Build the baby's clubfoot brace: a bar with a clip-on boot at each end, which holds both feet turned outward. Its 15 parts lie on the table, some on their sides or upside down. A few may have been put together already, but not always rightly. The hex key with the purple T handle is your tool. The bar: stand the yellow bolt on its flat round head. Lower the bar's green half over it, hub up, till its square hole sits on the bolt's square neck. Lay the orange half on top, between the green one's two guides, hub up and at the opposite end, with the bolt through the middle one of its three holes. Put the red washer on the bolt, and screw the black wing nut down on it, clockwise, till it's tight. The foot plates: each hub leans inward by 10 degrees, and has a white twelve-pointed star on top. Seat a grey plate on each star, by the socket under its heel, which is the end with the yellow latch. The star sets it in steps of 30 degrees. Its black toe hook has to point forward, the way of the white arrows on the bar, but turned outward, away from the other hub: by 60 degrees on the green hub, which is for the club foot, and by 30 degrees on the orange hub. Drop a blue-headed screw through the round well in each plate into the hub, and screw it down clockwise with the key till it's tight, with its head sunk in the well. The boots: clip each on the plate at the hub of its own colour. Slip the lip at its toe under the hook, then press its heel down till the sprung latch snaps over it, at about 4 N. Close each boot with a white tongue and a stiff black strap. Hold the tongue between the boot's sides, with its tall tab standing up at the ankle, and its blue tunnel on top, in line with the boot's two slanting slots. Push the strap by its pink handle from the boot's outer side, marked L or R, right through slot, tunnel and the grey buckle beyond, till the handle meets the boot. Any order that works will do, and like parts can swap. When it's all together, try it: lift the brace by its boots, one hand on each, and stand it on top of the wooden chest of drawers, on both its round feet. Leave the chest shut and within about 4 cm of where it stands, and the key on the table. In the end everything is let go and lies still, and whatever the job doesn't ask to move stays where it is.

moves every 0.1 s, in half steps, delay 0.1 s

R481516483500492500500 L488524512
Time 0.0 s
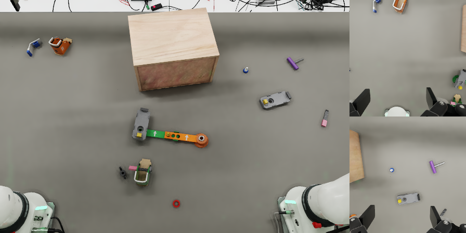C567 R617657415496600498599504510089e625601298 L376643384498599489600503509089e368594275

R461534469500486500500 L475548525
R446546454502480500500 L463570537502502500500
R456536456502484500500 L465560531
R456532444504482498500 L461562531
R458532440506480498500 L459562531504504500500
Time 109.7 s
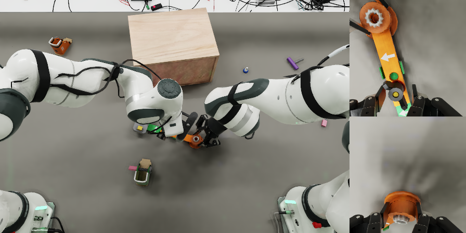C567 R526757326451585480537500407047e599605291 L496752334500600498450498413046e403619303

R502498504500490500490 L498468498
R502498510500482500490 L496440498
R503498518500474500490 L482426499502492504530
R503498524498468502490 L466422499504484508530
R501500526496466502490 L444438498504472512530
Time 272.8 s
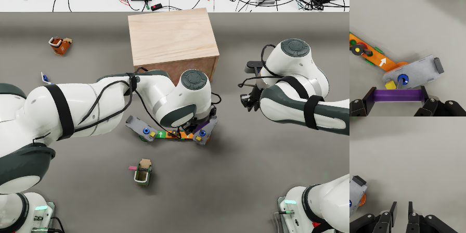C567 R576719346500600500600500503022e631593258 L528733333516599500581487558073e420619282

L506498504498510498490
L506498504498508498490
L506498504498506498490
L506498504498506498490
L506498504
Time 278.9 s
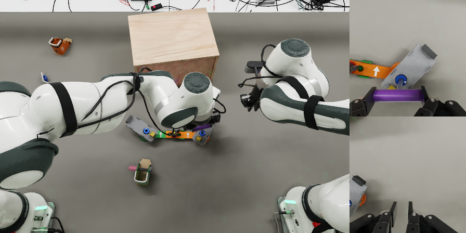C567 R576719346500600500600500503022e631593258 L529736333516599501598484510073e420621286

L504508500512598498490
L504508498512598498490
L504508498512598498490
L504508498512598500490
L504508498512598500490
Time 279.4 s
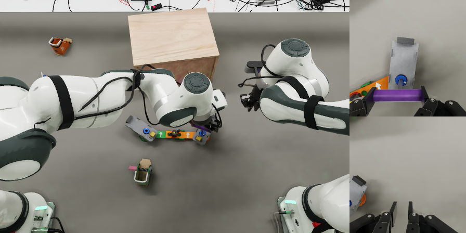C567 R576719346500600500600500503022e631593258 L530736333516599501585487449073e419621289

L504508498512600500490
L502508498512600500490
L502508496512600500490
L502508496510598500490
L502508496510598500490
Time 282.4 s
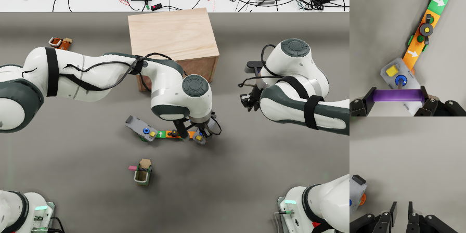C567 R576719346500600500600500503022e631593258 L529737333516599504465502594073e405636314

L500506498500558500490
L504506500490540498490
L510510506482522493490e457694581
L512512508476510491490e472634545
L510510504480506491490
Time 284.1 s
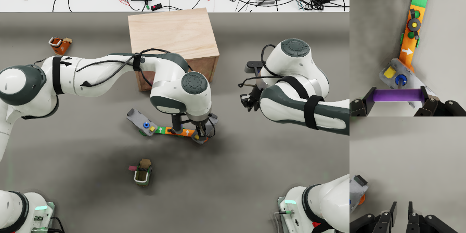C567 R576719346500600500600500503022e631593258 L528737333517599502485501599073e397664329

L498492496496476500490
L498484496498486500490
L496470496e494474498
L494458496e492466498
L490440496
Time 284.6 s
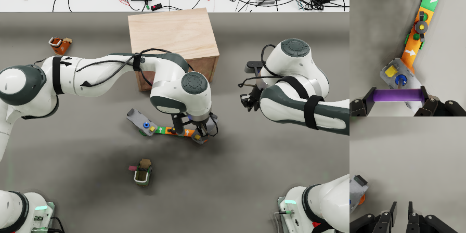C567 R576719346500600500600500503022e631593258 L528737333517599502475503597073e397664329

L486422496
L486424494492456500490
L484434491482412499490
L480452489476380499490
L480464487472366499490
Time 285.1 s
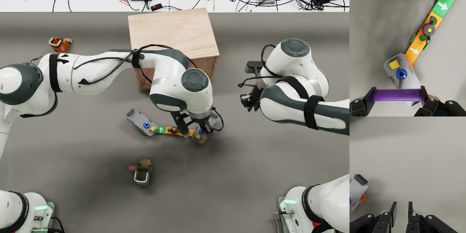C567 R576719346500600500600500503022e631593258 L529730334518598504442507581073e397660328

L480470487470360499490e486442492
L480474487470356499490e486436490
L482470491472354497490
L484468493474354499490
L486466490472354497490
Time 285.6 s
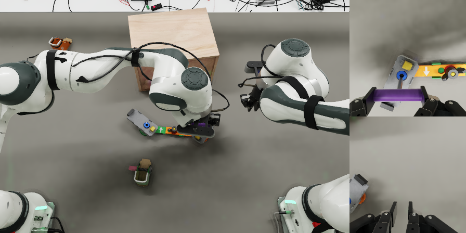C567 R576719346500600500600500503022e631593258 L528731334517599503402517497073e397656328

L488468488472352497490
L488470488472352497490e495430480
L488472488472352497490e497426478
L488470490472352497490
L488468492474352499490
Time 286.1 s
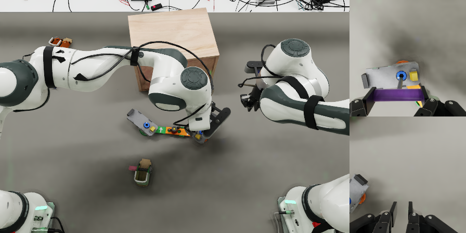C567 R576719346500600500600500503022e631593258 L528731334517598502450511414073e397650326

L488468490472352499490
L488470488472352499490
L490472488472352497490e501428468
L490474488472352497490e501426464
L488472492474354499490
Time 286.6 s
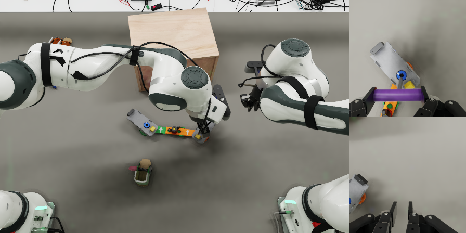C567 R576719346500600500600500503022e631593258 L528731334517598501545493411073e399644323

L486470492474354499490
L488468490474354499490
L488472488474354497490
L488476488472354497490
L489476486472356497490e508432452
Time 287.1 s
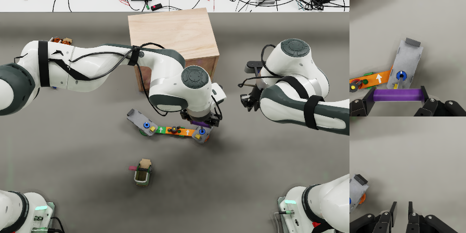C567 R576719346500600500600500503022e631593258 L528730334517598502598483491073e400636318

L458468491480388503490e492424454
L428458497488420512490
L422452499494452512490
L406456499495460516490
L392466498493462518490
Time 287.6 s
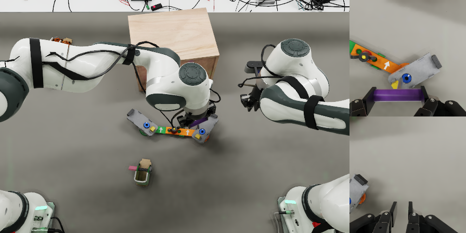C567 R576719346500600500600500503022e631593258 L522726336513599503588487545073e399628314

L400474492493468516490
L394480492493468516490
L388484490493466518490
L400484486493470516490
L396482488495468518490e464436453
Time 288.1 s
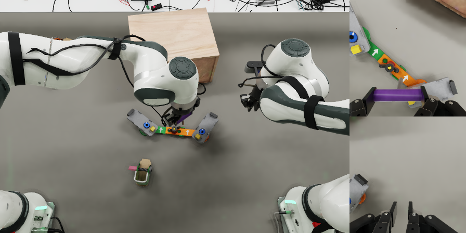C567 R576719346500600500600500503022e631593258 L506726339503600503577495564073e393621311

L392482488497466518490e466434447
L402482489497470516490
L398482490499468518490
L398486488499468516490
L404488489499470516490
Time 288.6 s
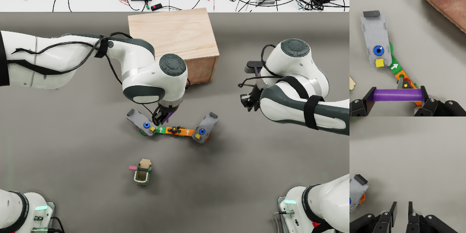C567 R576719346500600500600500503022e631593258 L492726341494600503562501578073e389615306

L427488483498478512490
L437494482498482510490
L447498480498484510490
L449502480498484510490
L453500480498486508490
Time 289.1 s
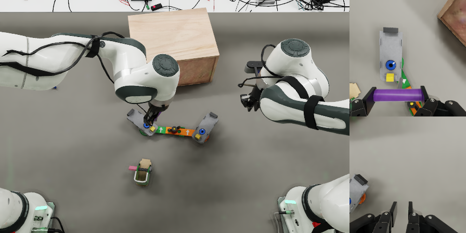C567 R576719346500600500600500503022e631593258 L483728342488599504552503585073e387612304

L459498483498488508490
L463494483498488506490
L463492483498490506490
L465492483498490506490
L465492483498492506490
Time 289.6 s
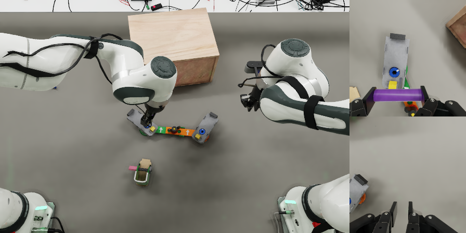C567 R576719346500600500600500503022e631593258 L479730342485599504546504589073e387612304

L471490481498494504490
L475486481496496504490
L479484479
L481484481
L481484479
L481484479
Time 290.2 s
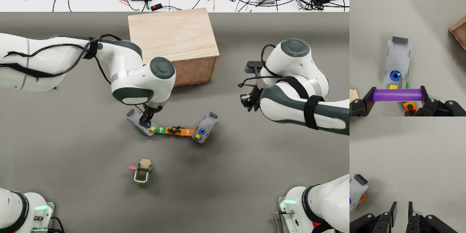C567 R576719346500600500600500503022e631593258 L477731342484599503544504590073e387611303

L483484483
L486486488
L492492492
L498496496
hold
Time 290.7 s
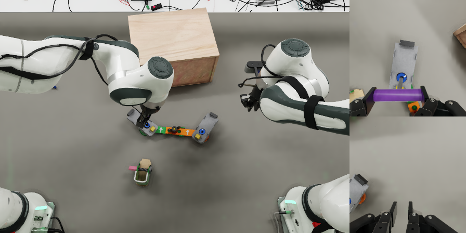C567 R576719346500600500600500503022e631593258 L475728340482598503543505590073e386609300

L504504498
L506504500
L506504498
L506504498
L506504498
L506504500
L506504500
L506504500
L506508500
L508512500
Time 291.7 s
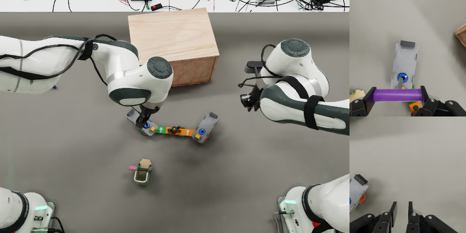C567 R576719346500600500600500503022e631593258 L474728340482598502543506590073e386609300

L508514502
L510514502
L510514506
L512514508
L512516510
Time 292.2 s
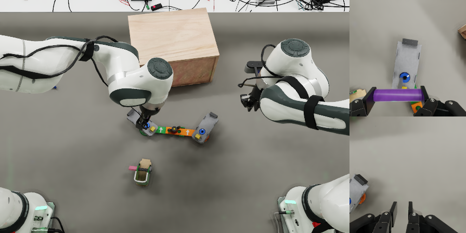C567 R576719346500600500600500503022e631593258 L474731339482598500543508590073e386610301

L514516510
L514514512
L513510514506500498490
L513508516506502498490
L513506516508502498490
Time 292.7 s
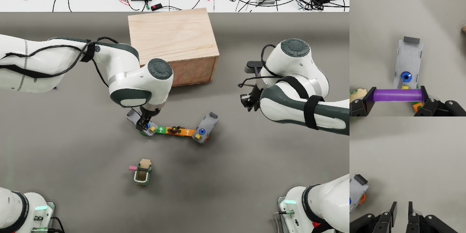C567 R576719346500600500600500503022e631593258 L475732338483598498543509590073e386610302

L511506516508502498490
L511506516508502500490
L509506516508502500490
L508506512
L506504506
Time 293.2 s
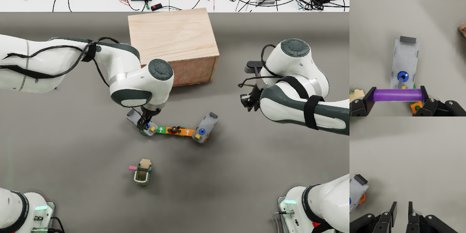C567 R576719346500600500600500503022e631593258 L476732340483599501545507589073e387611303

L502502504
hold
hold
hold
hold
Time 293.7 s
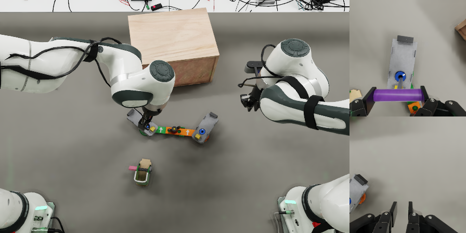C567 R576719346500600500600500503022e631593258 L476733340483599502544506589073e387611303

hold
L496498498
L494498498498502500490
L492496498
L490496498498506500490
L490496498
L490496498
L490496498
L490496498
L490496496
L492496496
L494496494
L496496494
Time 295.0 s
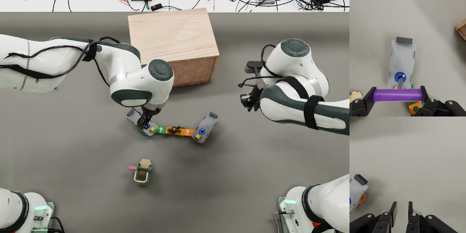C567 R576719346500600500600500503022e631593258 L475733340483599501547507588073e386611303

L496496496
L498496498
L498496500
L498496500
L498496500
L498496500
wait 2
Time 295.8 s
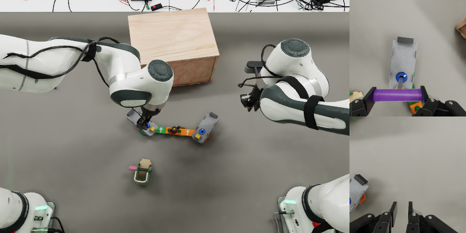C567 R576719346500600500600500503022e631593258 L475732340483599502547507588073e386611303

hold
hold
hold
hold
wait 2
L500504500
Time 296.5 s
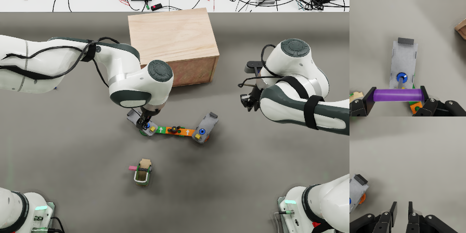C567 R576719346500600500600500503022e631593258 L475732340483599502547507588073e386610302

L500504502
L500506500
L500506500
L502504500
L502504500
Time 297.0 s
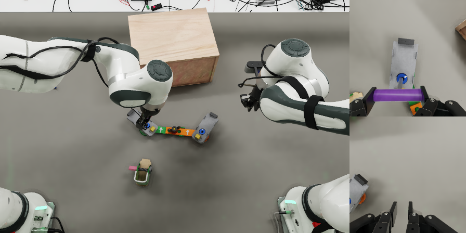C567 R576719346500600500600500503022e631593258 L475733340483599502546507588073e386610302

L502506500
L502506498
L502508498
L502508500
L502508500
L502508500
L502510500
L502510500
L502510500
L502510500
L502510500
L502510500
L502510500
L502510500
L502510500
L502510500
L502510500
L502510500
L502510500
L502510500
L502508500
L504506500
L504504500500498500490
L504502500
L506500500500496500490
L506498500
L506498500
L506498500
L506498500
L506498500
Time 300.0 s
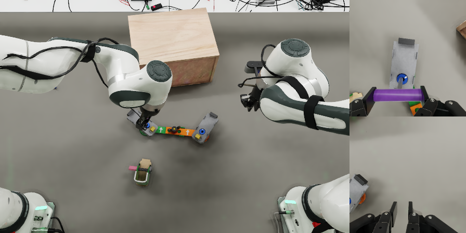C567 R576719346500600500600500503022e631593258 L475733340483599501546506589073e386610302

L506498500
L506498500
L504498500
L504496500
L504496500
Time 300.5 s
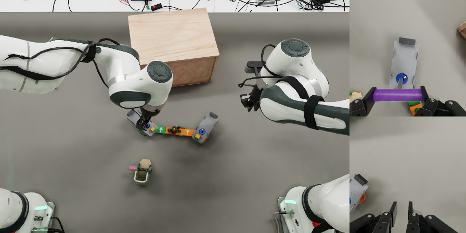C567 R576719346500600500600500503022e631593258 L475733340483599502545506589073e386610302

L504496500
hold
hold
hold
hold
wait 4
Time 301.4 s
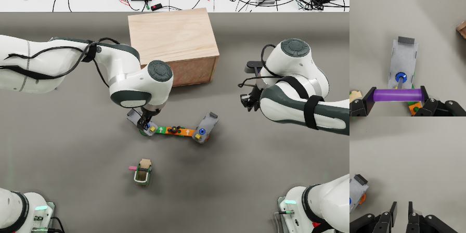C567 R576719346500600500600500503022e631593258 L475733340483599501545506589073e387611303

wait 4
L498502500
L498502502500502500490
L498504502
L498504502500506500490
L496504502500506500490
L496504502500508500490
L496506504500508500490
L496506504500506500490
